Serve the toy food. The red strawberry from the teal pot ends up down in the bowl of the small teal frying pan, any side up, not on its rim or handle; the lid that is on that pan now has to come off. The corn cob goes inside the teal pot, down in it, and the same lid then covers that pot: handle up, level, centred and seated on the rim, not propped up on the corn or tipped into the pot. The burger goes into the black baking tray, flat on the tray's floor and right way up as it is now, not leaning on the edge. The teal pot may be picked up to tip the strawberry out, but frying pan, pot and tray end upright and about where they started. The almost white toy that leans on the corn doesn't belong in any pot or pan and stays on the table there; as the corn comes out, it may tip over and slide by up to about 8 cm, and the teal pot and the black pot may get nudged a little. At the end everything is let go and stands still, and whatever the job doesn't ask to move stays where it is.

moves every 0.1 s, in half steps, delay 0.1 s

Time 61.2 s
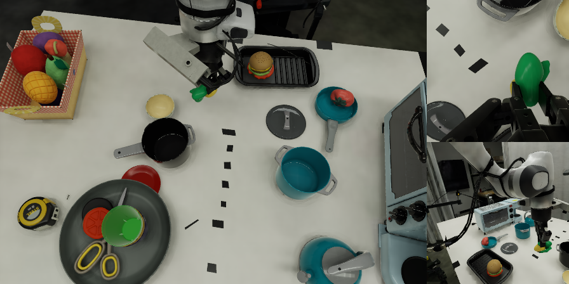C564 R499633350499600499428500569025e519511454

R634492396502486496490
R632494391504486496490
R632496389504488496490
R631496387504488498490
R629496387502488498490
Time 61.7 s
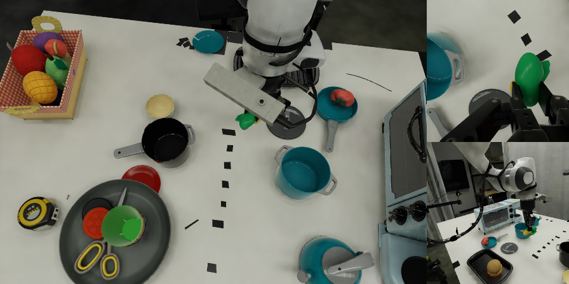C564 R526632331499600499421500561025e525518441

R627496387502486498490
R614498394502488498490
R602498401502490498490
R572508421504494498490
R551518440504496498490
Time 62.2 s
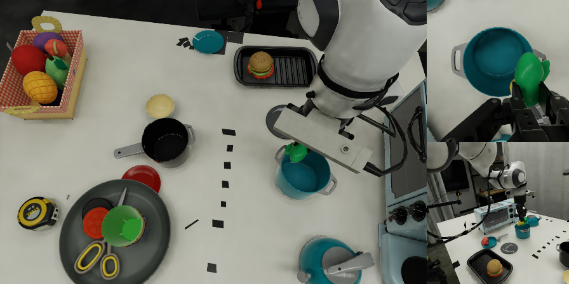C564 R550632312499600499415500553025e534530427

R523524462
R506524476
R495514488
R492500495
R496492498
